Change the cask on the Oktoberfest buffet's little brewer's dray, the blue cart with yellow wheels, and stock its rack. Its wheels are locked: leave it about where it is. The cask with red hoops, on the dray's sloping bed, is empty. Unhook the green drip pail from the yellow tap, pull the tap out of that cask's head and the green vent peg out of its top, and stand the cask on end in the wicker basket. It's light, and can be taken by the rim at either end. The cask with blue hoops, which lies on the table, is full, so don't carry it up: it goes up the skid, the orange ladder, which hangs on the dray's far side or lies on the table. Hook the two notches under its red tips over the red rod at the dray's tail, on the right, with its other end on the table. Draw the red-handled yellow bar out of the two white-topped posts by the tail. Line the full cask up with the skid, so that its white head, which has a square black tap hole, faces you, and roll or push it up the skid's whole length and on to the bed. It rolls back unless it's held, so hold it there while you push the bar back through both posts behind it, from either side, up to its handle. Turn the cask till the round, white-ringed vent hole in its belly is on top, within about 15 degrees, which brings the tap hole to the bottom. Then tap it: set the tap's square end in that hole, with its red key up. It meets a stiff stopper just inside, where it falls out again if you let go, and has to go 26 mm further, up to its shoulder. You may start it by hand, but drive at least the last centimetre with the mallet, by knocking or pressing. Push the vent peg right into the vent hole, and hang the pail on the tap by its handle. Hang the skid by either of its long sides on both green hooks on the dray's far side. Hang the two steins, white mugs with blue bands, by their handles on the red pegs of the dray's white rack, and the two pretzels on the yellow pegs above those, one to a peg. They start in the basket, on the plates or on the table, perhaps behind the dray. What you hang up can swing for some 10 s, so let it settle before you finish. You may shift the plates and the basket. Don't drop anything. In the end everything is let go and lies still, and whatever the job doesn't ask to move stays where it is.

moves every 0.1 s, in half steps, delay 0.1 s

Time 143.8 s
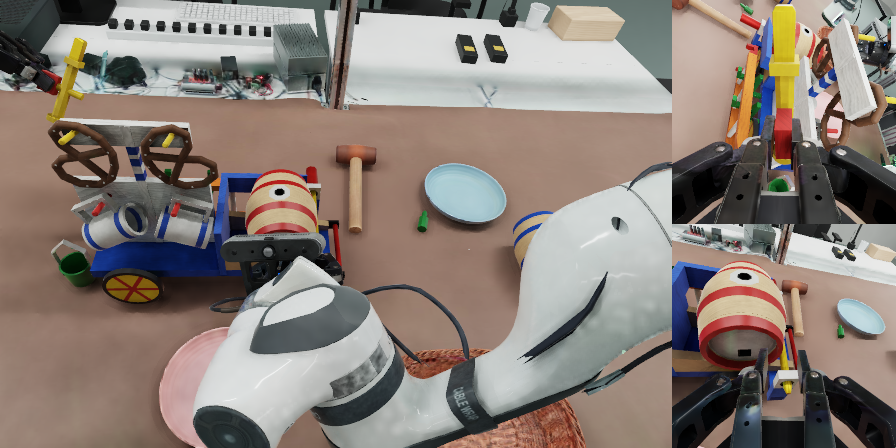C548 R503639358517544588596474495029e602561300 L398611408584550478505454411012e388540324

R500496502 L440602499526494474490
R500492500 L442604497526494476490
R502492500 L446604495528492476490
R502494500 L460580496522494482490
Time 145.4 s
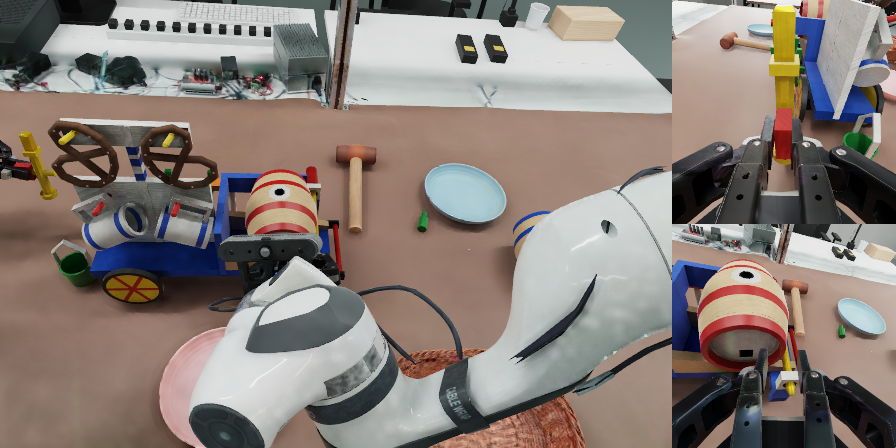C548 R503638359517544588596474495029e601562301 L376653402596526507509494401012e367560327

R504496498 L470576499515494487490
R504496498 L478572502511496491490
R504496498 L484568505511498493490
R504498498 L486558505509498495490
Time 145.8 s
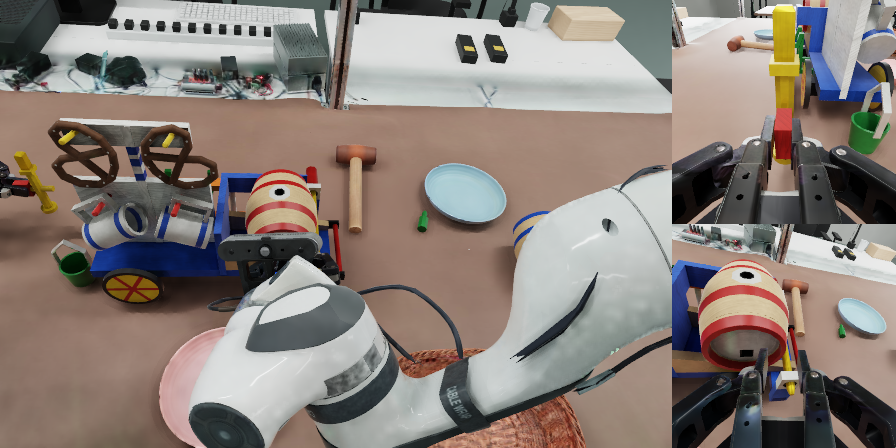C548 R503638358517545588596474495029e602562301 L373661401597521510511498401012e363567328

R504500498 L488554503509498495490e466552493
R504500500 L488548501506498497490e467548491
R504500500 L488544499506500497490
L487544491
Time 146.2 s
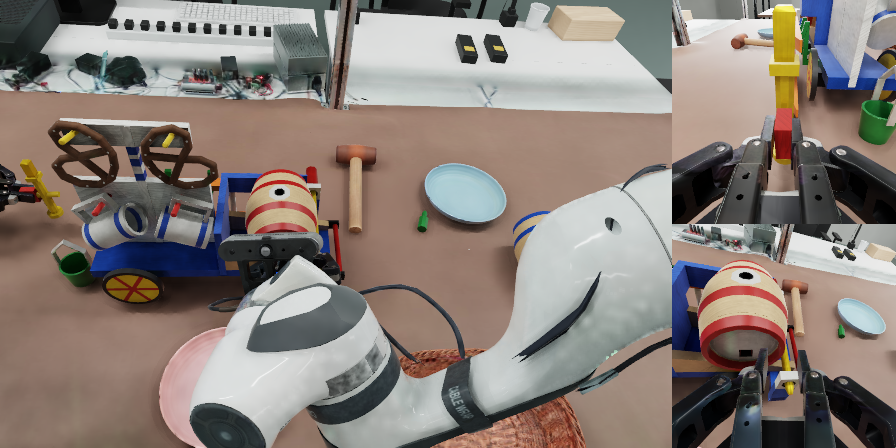C548 R503638358517544588596473495029e602561301 L373666403597520513513500401012e361572328

L487544487
L487544487
L489546487
L489544487
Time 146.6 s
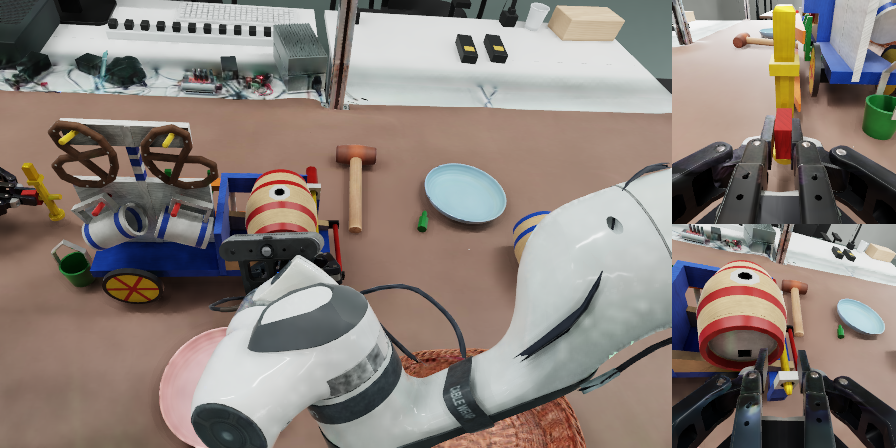C548 R503638358517544588596473495029e602561301 L373668403597520513513500401012e360574328

L489540487
L491534485e475530488
L491530485e477526488
L489526487
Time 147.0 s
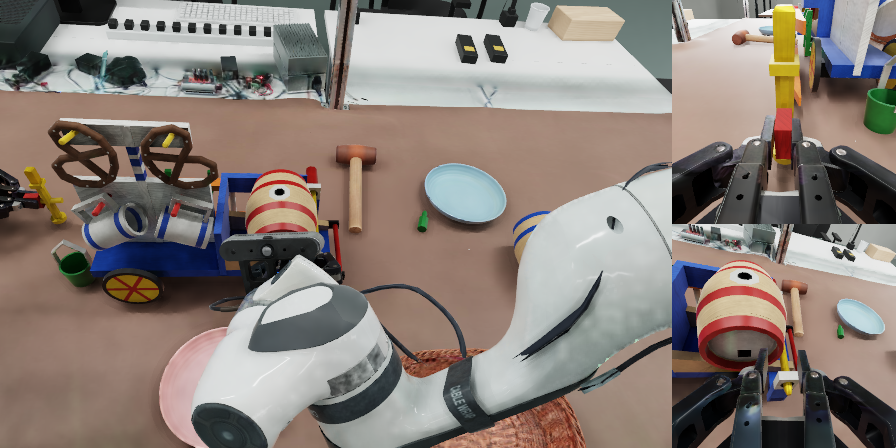C548 R504638358517544588596473495029e602561301 L373670403597520512513500401012e359575328

L487524485
L489524485
L491526485
L491526485
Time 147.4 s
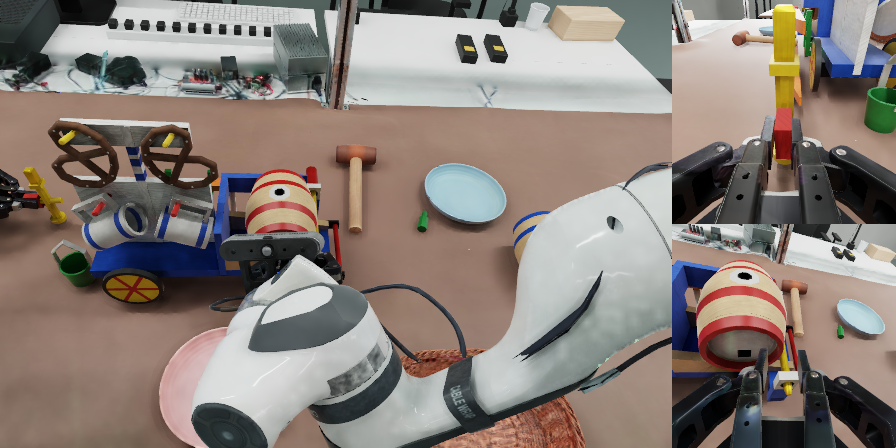C548 R504638358517544588596473495029e602561301 L373670403597520513513501401012e358576328

L491526485
L491526485
L491526485
L491522489
L493516493
L496508498
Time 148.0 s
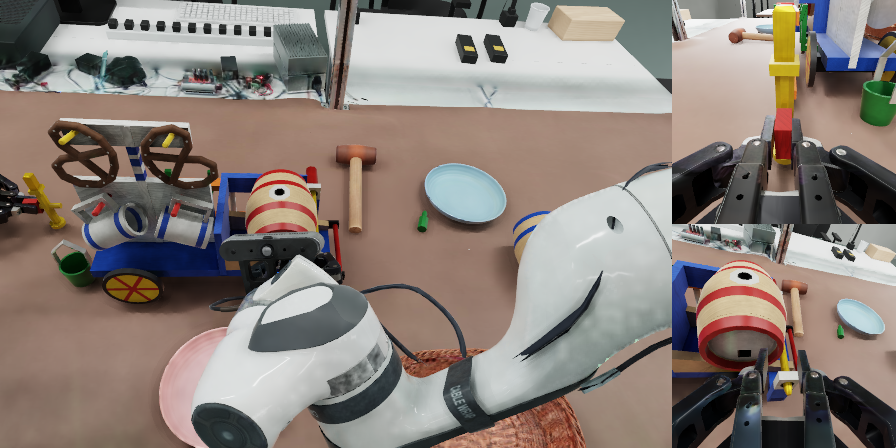C548 R504638358517544588596473495029e602561301 L372673401597519512512501401012e357577327

hold
hold
hold
hold
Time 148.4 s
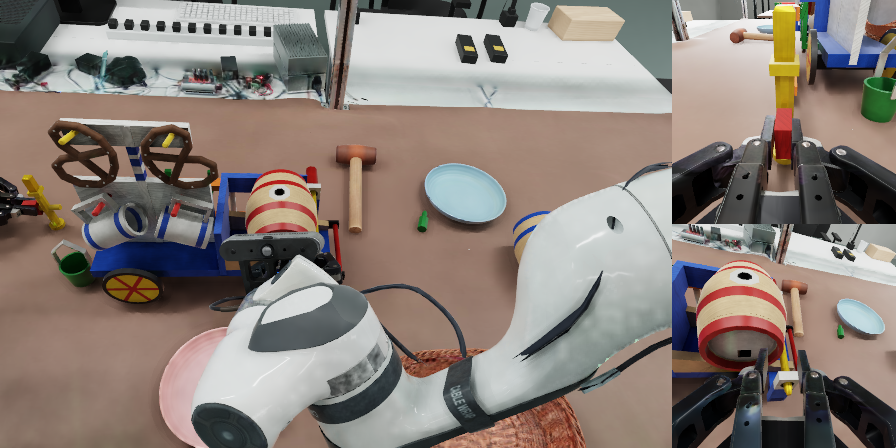C548 R504638358517544588596473495029e602561301 L372673402597519512512501401012e356579327

hold
hold
hold
R501508510 L500498498500500500518
R504514522 L500498498500500500518
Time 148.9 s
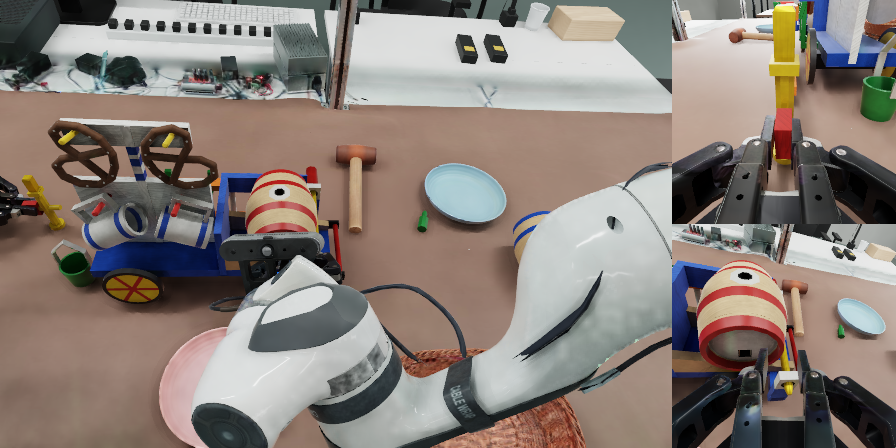C548 R503638359517545588596474495029e602561301 L372673401597519512512502401016e356579327

R505520533 L500498498500500500518
R507522539 L500498498500500500509
R506522541 L478494496
R505520539 L454488494
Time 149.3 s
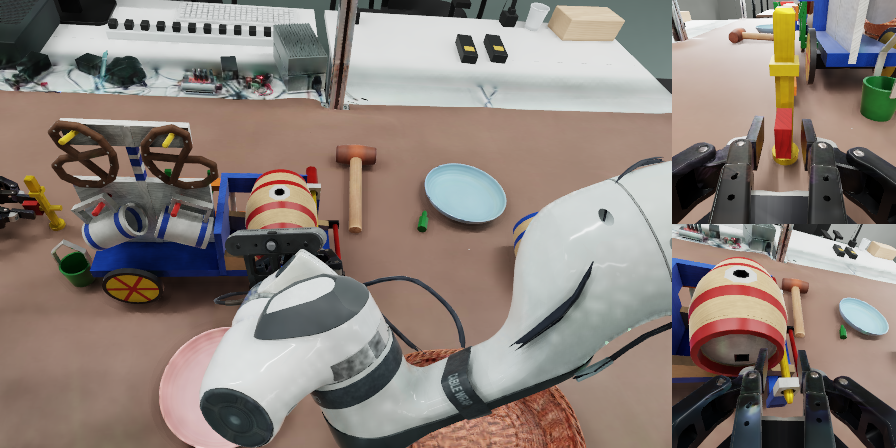C548 R505641363517545588596474495029e602561303 L371673401597519512512502401030e356579326

R502514526 L427484489
R499508514 L407482488e462548473
R497504506 L424462491493500505500e476508476
R496502502 L448440499491500511500
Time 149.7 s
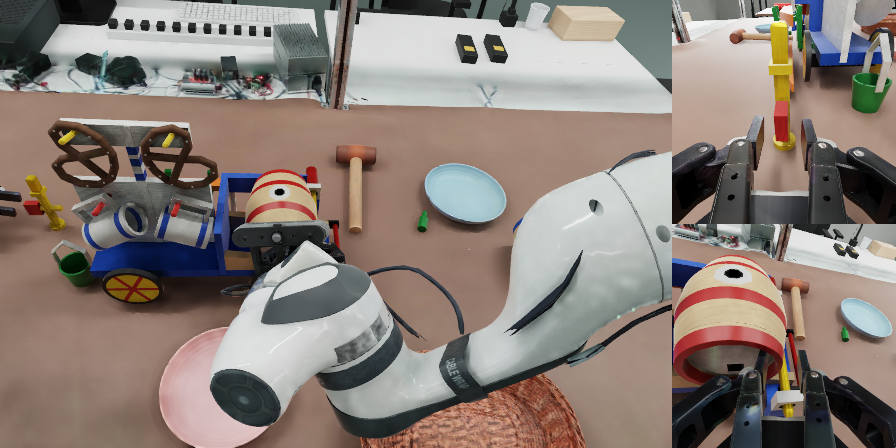C548 R505642366517545588596474495029e602561305 L359669399597522512511504401030e354579324

R496502500 L477440506491502511500
R496502500 L511426507490504517500
R496502500 L534418507490504521500
R496502500 L550414504490502523500
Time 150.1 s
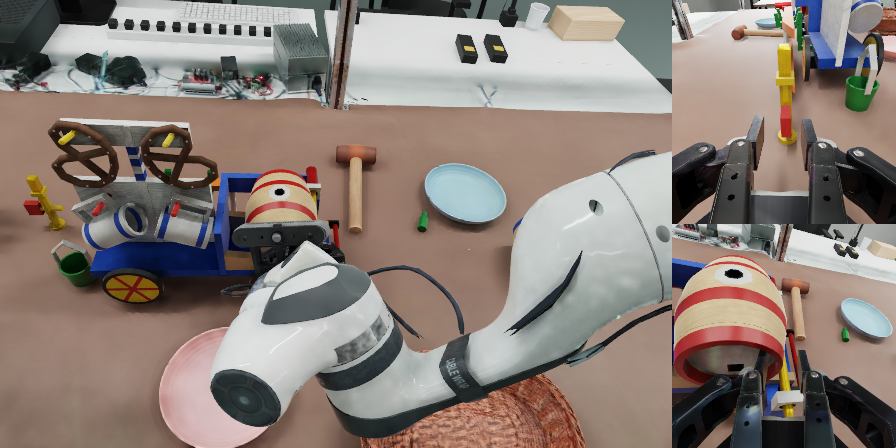C548 R505642366517545588596474495029e602561304 L358659401595529509508504400030e356571322

R496502500 L562416502487502529500
R496502500 L569420494487500533500
R496502500 L569426490487498535500
R498504502 L575434487489498537500
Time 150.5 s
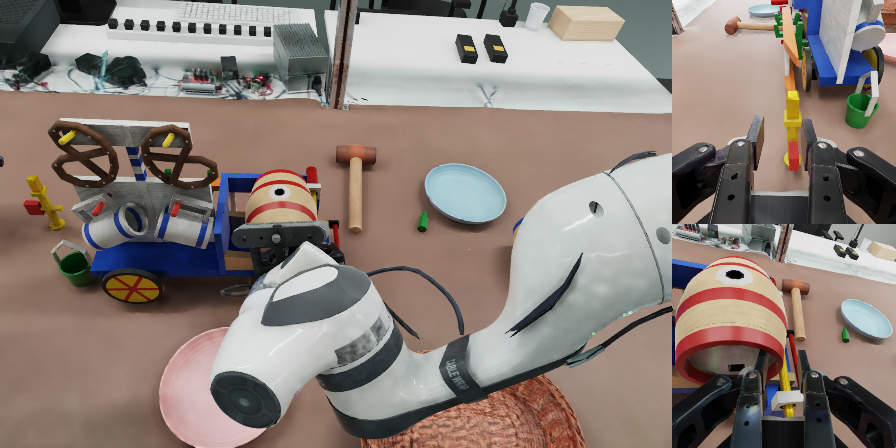C548 R505642366517545588596474495029e602561304 L365648404591541506505503400030e364557321

R498504502 L582442485488496539500
R498502502 L580452485491496537500
L586464486491496535500
L588472486491494535500
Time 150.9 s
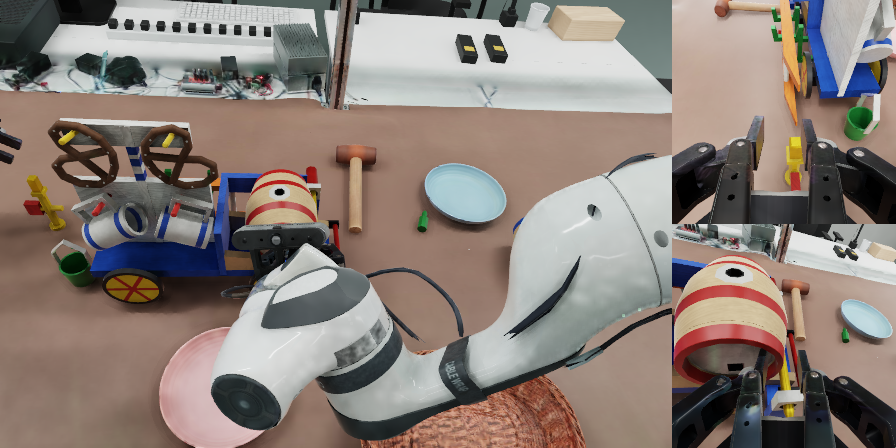C548 R505642366517544588596474495029e602561304 L379639405581558503503502400030e378540317

L589480488491494533500
L593486488493494534500
L595492490495494532500
L595494490495492532500
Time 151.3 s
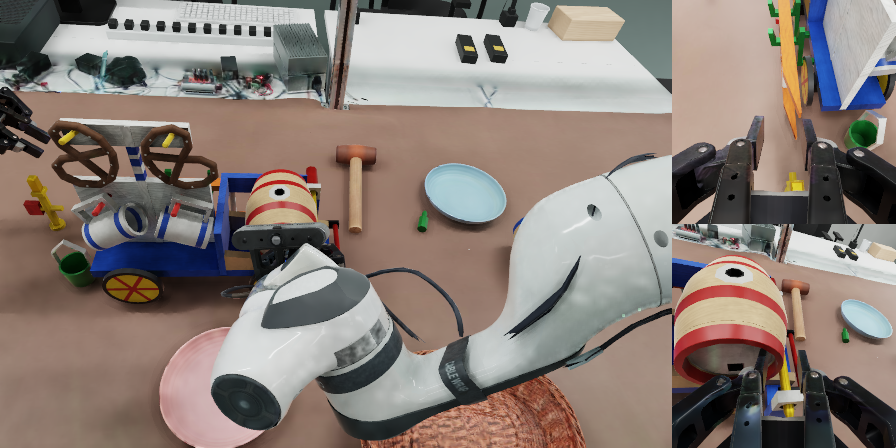C548 R505642366517544588596474495029e602561304 L391637406573569502502501400030e388531312

L595498488495490532500
L594500484495490532500
L590502484495490532500
L560500481496490524500
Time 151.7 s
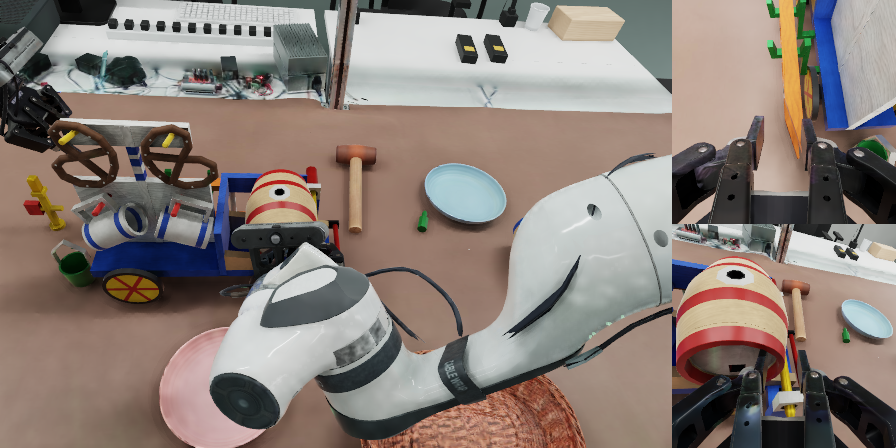C548 R505642367517544588596474495029e602562304 L408637406560580502503500400030e398525307

L546514482498490518500
L532524483499490514500
L525532486497490512500
L525532488497490512500
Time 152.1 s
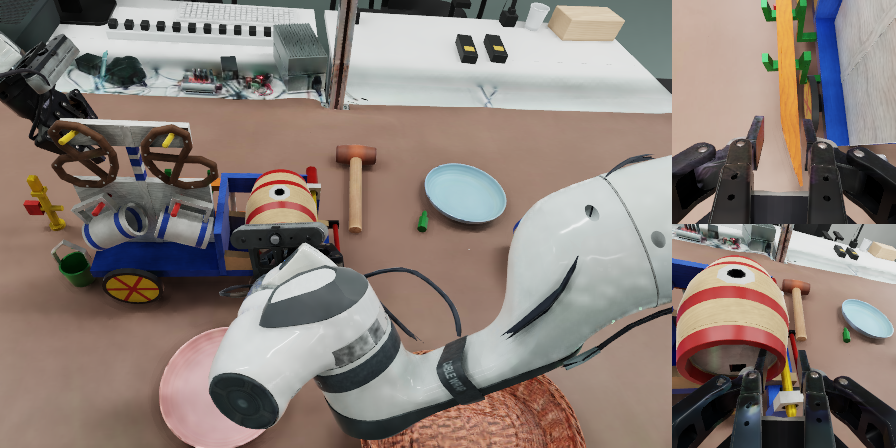C548 R505642367517544588596474495029e602562304 L413640405555583503503501400030e402523304

L521520492497492510500
L515518493497492506500
L509516495498492504500
L505516494498492504500
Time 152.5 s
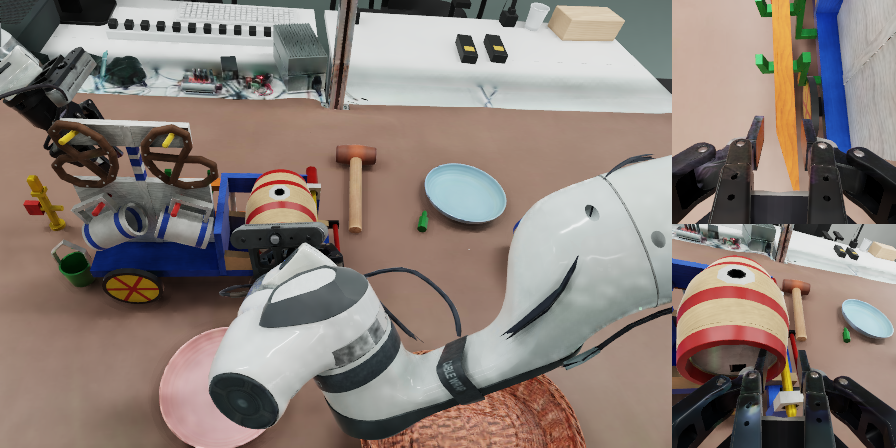C548 R505642367517544588596474495029e602562304 L416644404553585503503501400030e403523304

L504518496498492504500
L506520499498492502500
L506522501498492502500
L506520503498492502500
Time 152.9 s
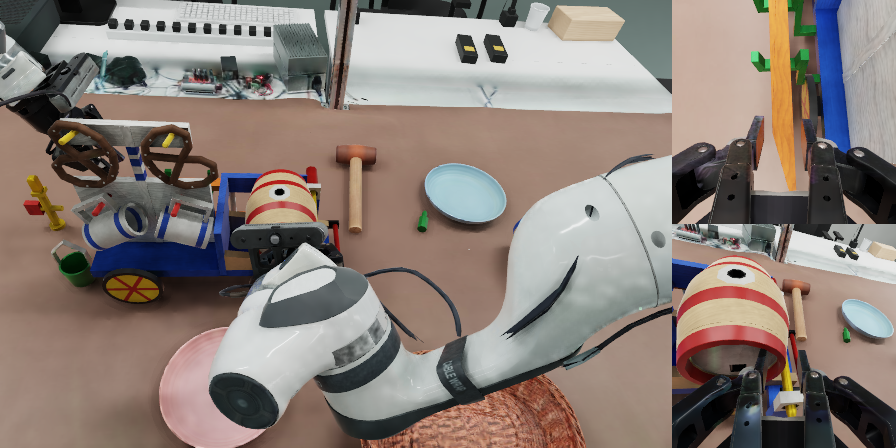C548 R505642367517544588596474495029e602562304 L416645404552585503504501400030e403523304

L506516505498492500500
L504512504498492500500
L504508504498492500500
L504506504498492500500
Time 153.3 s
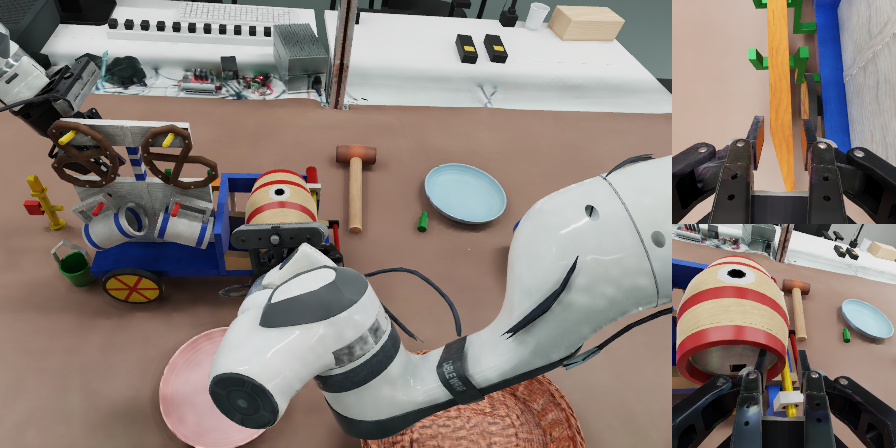C548 R505642367517544588596474495029e602562304 L417647404552585502504501400030e403523305

L504506504498492500500
L504506504498492500500
L504506504498492500500
L504506504498492500500
L504504504498492500500
L504502504500494500500
hold
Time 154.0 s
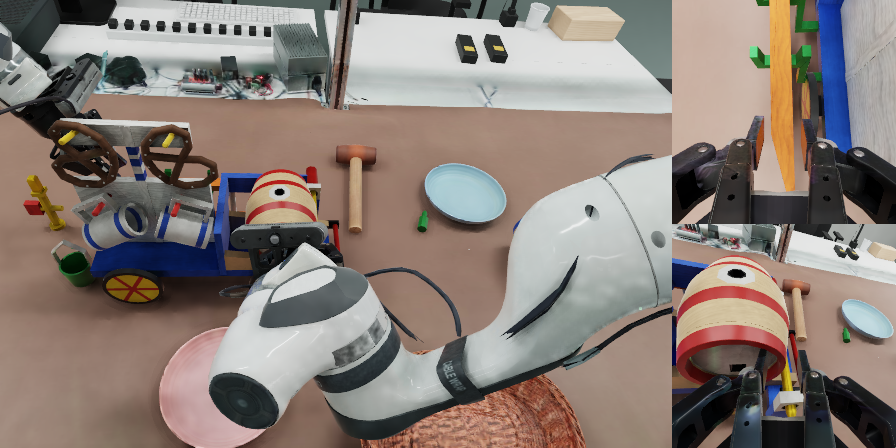C548 R505642367517544588596474495029e602562304 L417648404551586503506500400030e403524305

hold
hold
hold
R500500500500500500472 L506510501500496498510
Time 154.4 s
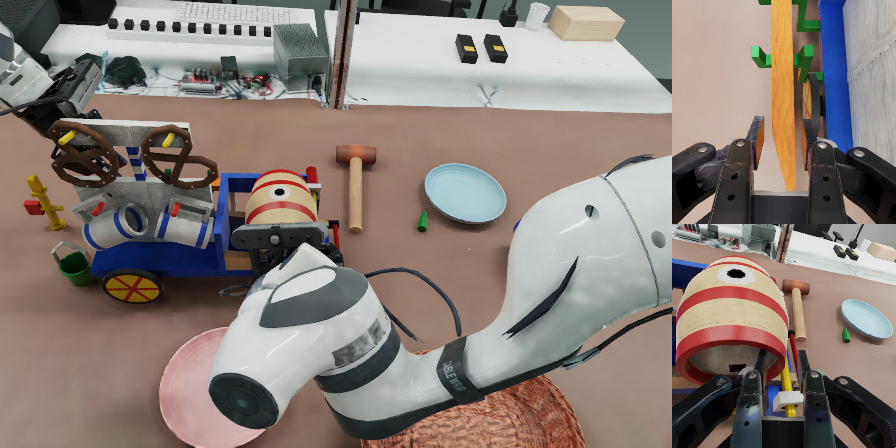C548 R505642367517544588596474495029e602562304 L417648404551586503506500400030e403524306

R500500500500500500472 L510524499500498498510
R500500500500500500472 L508522499500498498510
R500500500500500500488 L512526499
R500498502500500500492 L512524503
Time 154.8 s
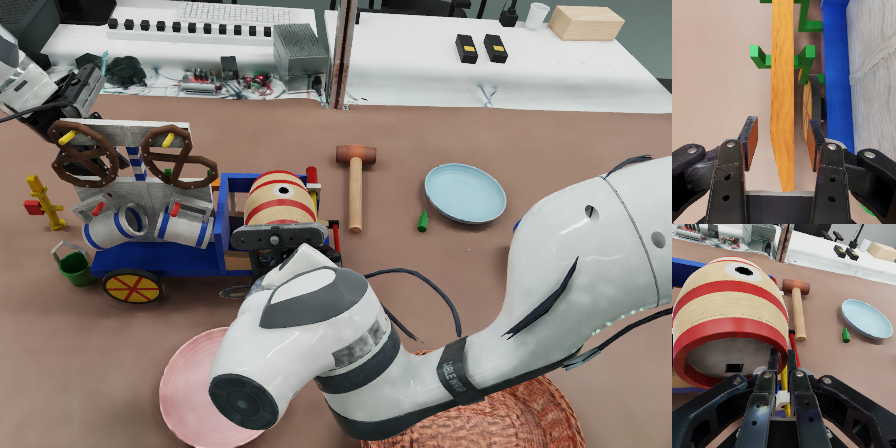C548 R505643366517544588596473495008e602562304 L418650404552585504509499400040e403524306

R500498502500500500492 L512524503
R500498502500500500492 L510518503
L510516503
L510514503
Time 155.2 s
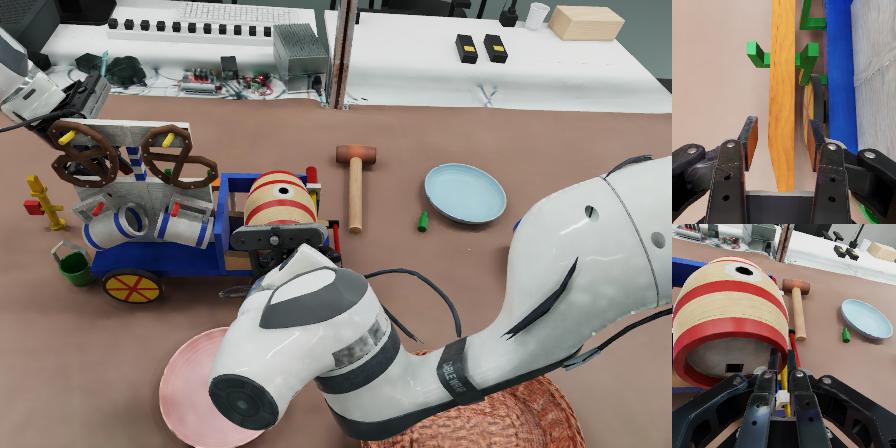C548 R505643366517544588596473495008e602562304 L419654404552586504509499400040e403525308

L512516503
L514518503
L512514503
L510510503504506498500
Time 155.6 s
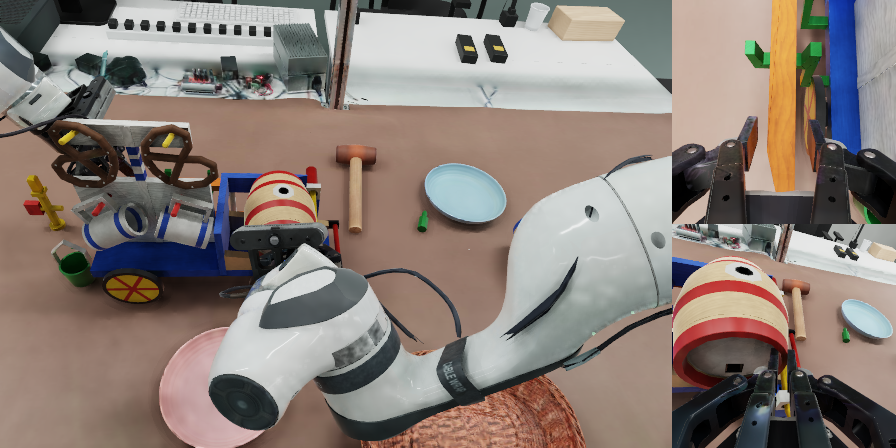C548 R505643366517544588596473495008e602562304 L421656404552586504510499400040e403526309

L506504503504506498500
L504502502504504498500
L502500502504504498500
L502500502504504498500
L502500502504506498500
L502500502504506498500
L502500502504506498500
L502500502504504498500
L502500502504504498500
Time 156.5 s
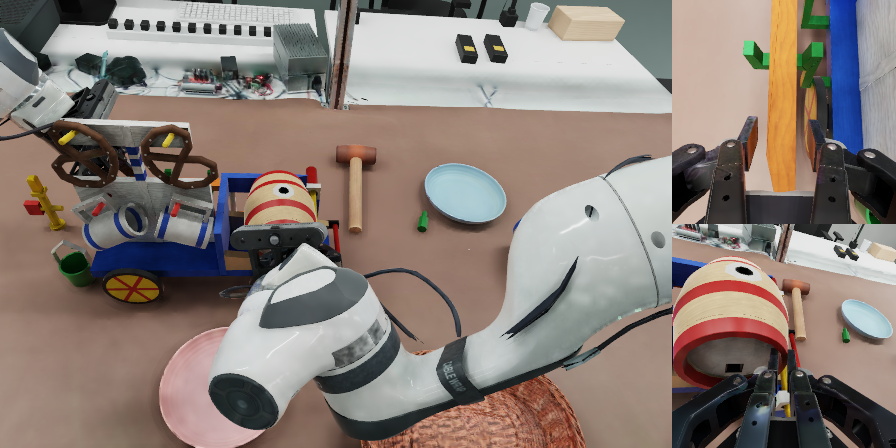C548 R505642366517544588596473495008e602562304 L421656404552586504509499400040e403526310

hold
hold
R500482500 L502500500502504498460
R500464500 L502500500502504498460
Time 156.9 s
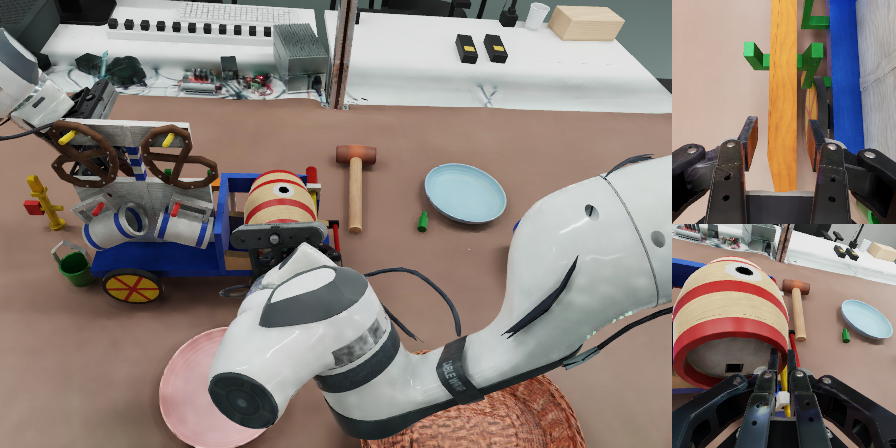C548 R505642367517544588596473495008e602561304 L421656404552585504508500400031e403526310

R500442498 L502500500500502500461
R504426498 L500500500500502500477
R506412497 L500500500500500500479
R509408493 L500500500500500500479
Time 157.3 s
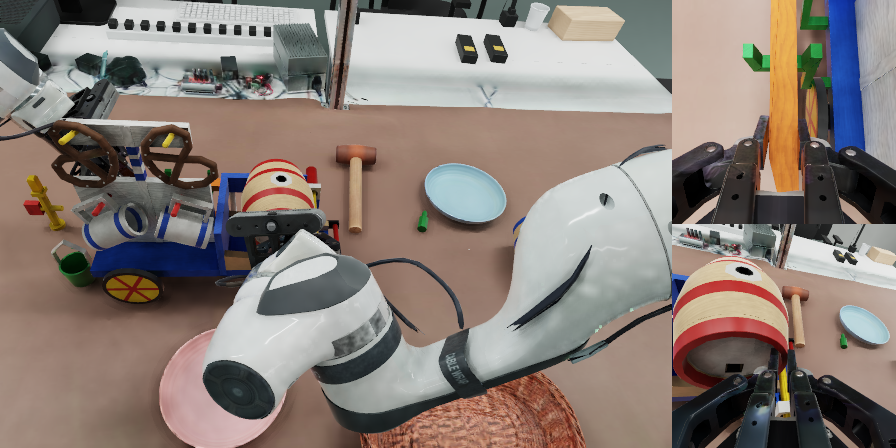C548 R504632368516543589596474495008e604558304 L421656404552585504508500400022e403526310

R517406487496500500492 L500500500500500500479
R526408480492502499492
R551430466482502498492
R576452457474502498492
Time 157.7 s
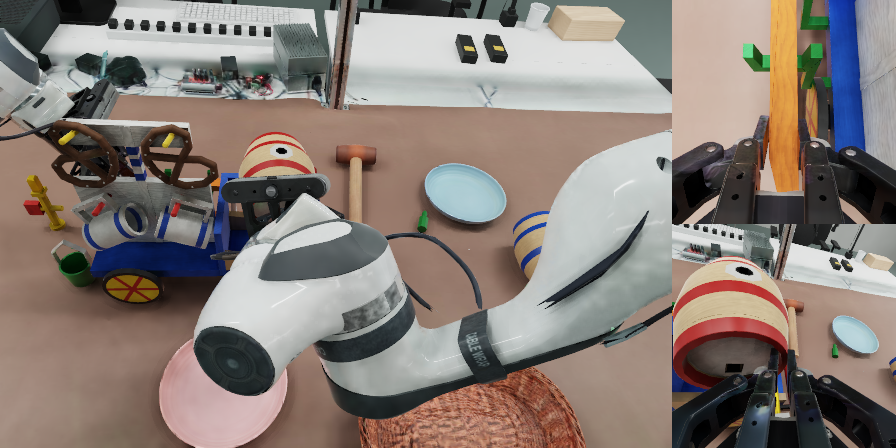C548 R505619366517547586596473495008e608551304 L421656404552585504508500400022e403526310

R591472452470502497492
R605482449466502495492
R607488445464500497493
R603492447464498497492
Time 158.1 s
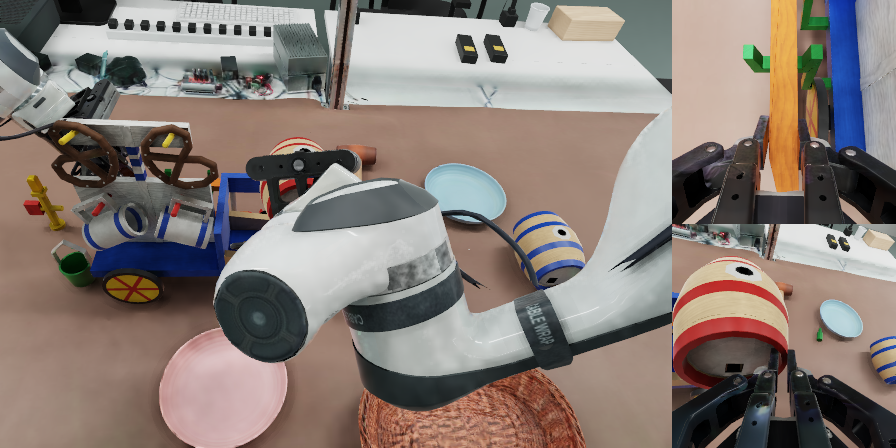C548 R517615359521561577595470497008e617541304 L422656404552585504508500400022e403526310

R601494445464498499493
R603496443462498499493
R595498446466498499492
R593498446464498501493
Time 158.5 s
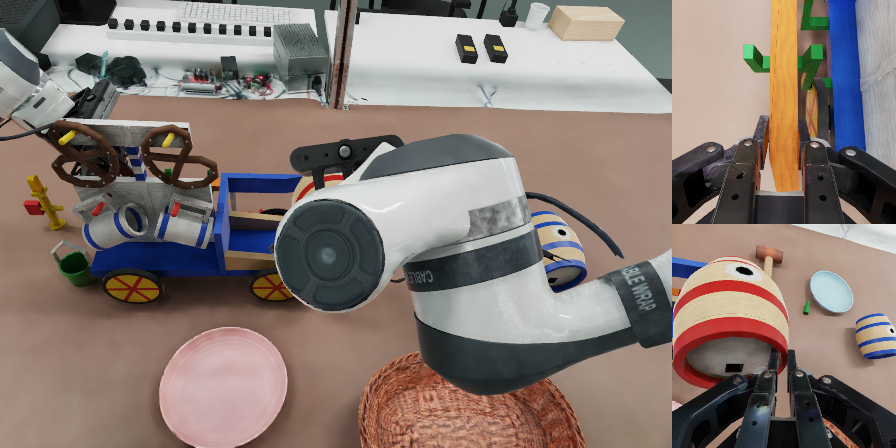C548 R529615352523573564595468502008e628531304 L422656404552585504508500400022e403526310

R595498444464498501493
R585500449468498501493
R587498448466498501493
R589498444464498501493
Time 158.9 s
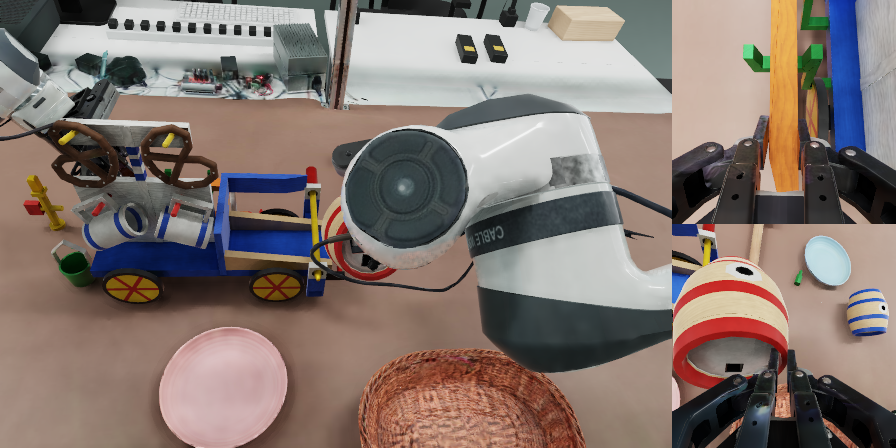C548 R539614345525582551594467507008e637525303 L422656404552585504508500400022e403526310

R579500451468498503493
R581498451466498503493
R585498447464500503493
R577498453468500503493
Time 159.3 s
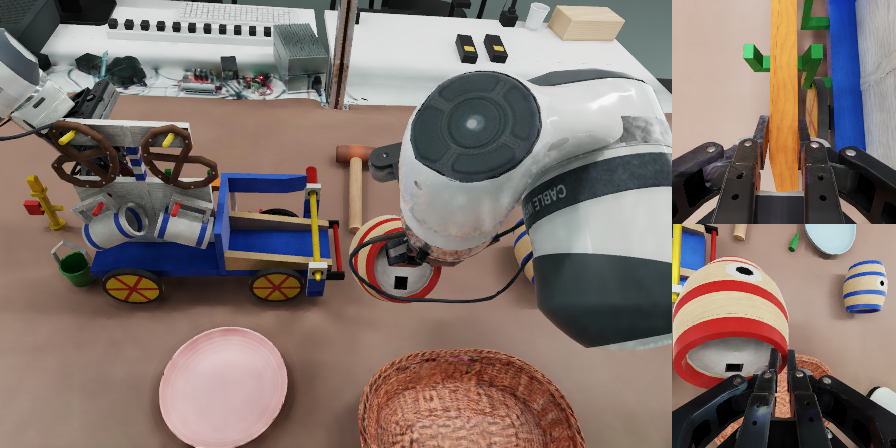C548 R551615337527591533593467515008e647520300 L421656404552585504508500400022e403526310

R578496453467500505493
R583498449463500505493
R572498456467502505493
R578498457467502505493
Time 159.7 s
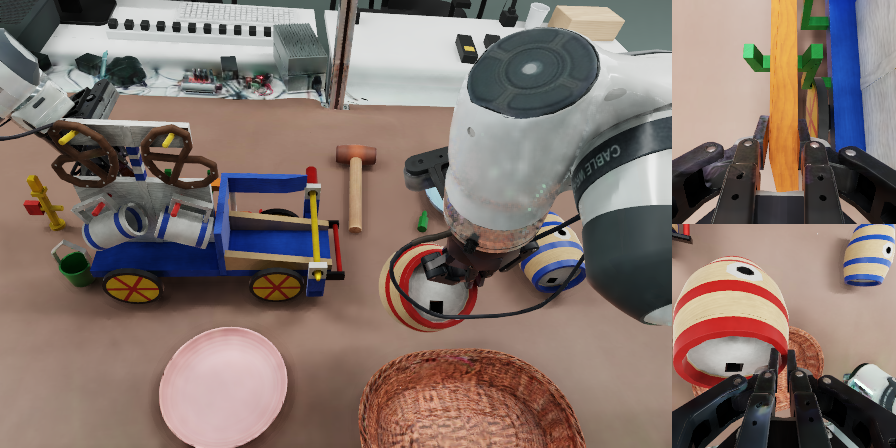C548 R560615330528594518593469520008e654518297 L421656404552585504508500400022e403526310

R580498453465504505493
R572498458469504505493
R578498455465504505493
R585496449461504505493
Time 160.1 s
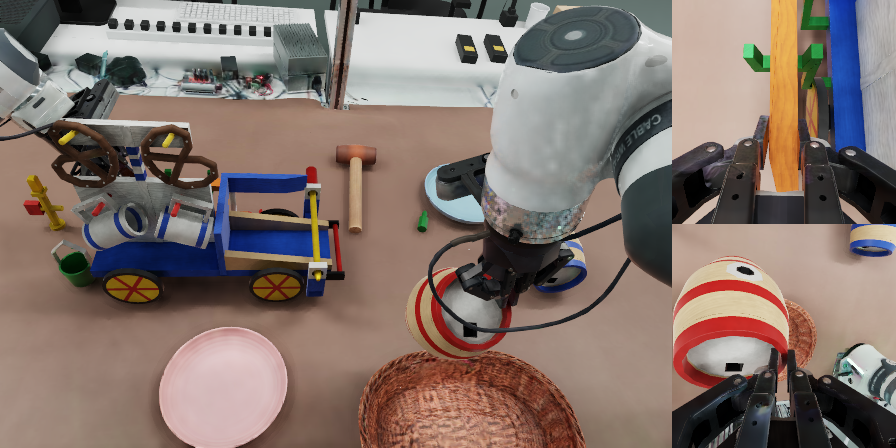C548 R569616325528596501593473525008e661516294 L421656404552585504508500400022e403526310

R572496456468504503493
R574496454466506503493
R577496447460506502493
R560496457468506503493
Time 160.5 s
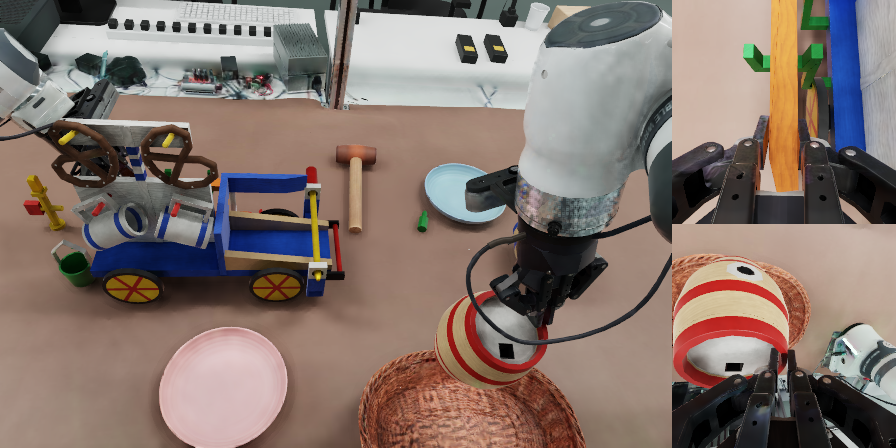C548 R579616318529594483593476529008e667516292 L421656404552585504508500400021e403526310

R560498457465508505493
R563498451461510505493
R550498458467508505493
R541514468475508506493
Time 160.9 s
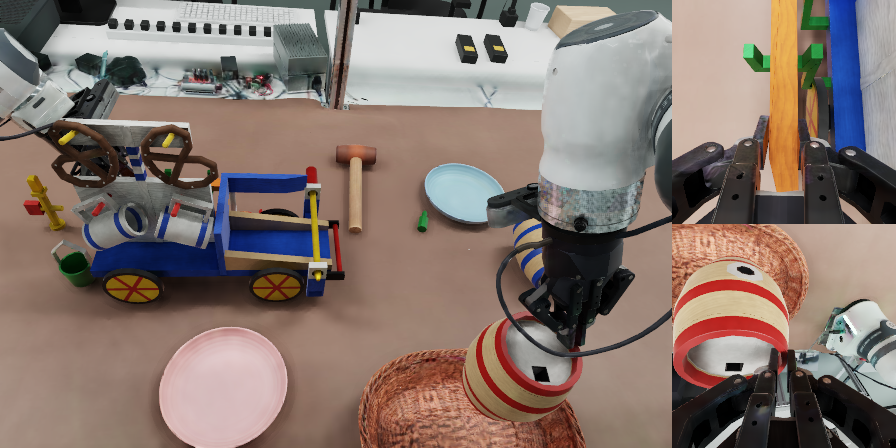C548 R588618312530589465593481531008e670515291 L421656404552585504508500400021e403526310

R528528474483508507493
R522536474486508505493
R518536478488508505493
R509526485491508507493
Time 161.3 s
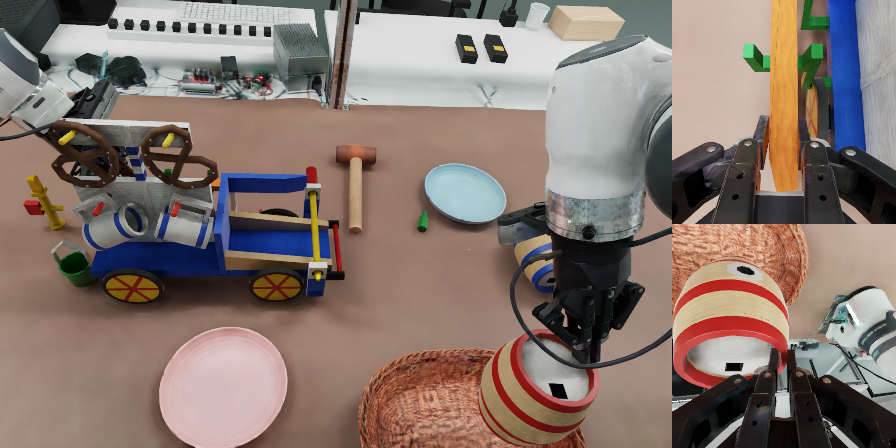C548 R591622309530586459593483532008e671515291 L421656404552585504508500400021e403526310

R503524490493508507493
R497520494495508508493
R494520495495506506493
R492520495497506506493
